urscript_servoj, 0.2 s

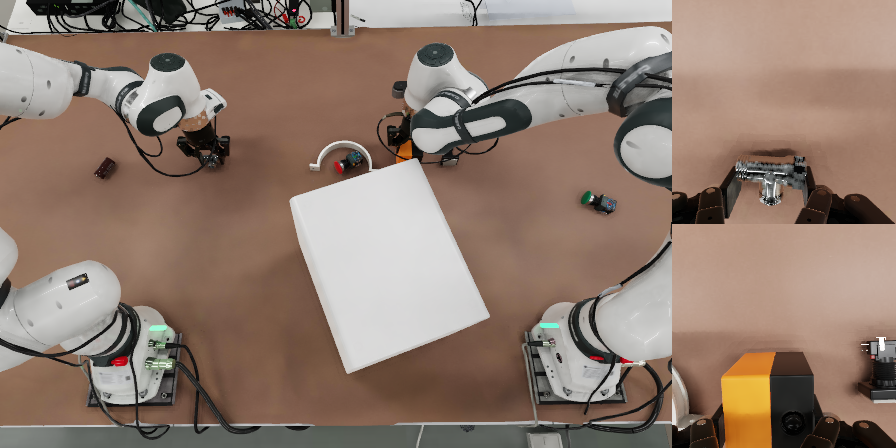R joints 17 30 19 -114 -15 141 47, 487 -169 66, 0 -1 -100, -1 -100 1, 64. L joints 30 34 -43 -127 38 141 -42, 484 393 24, -11 2 -99, 1 -100 -2, 55. Camera -90 22 1040, 35 1 -94, -1 -100 -2
servoj([0.3049, 0.5205, 0.3284, -1.9924, -0.2613, 2.4687, 0.8175]) # right
rq_move(71) # right
servoj([0.5219, 0.5970, -0.7511, -2.2238, 0.6609, 2.4536, -0.7349]) # left
rq_move(97) # left

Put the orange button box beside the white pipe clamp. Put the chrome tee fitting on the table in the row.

servoj([0.3108, 0.5400, 0.3294, -1.9740, -0.2722, 2.4811, 0.8035]) # right
rq_move(185) # right
servoj([0.5200, 0.6292, -0.7447, -2.1978, 0.6576, 2.4514, -0.7205]) # left
rq_move(212) # left
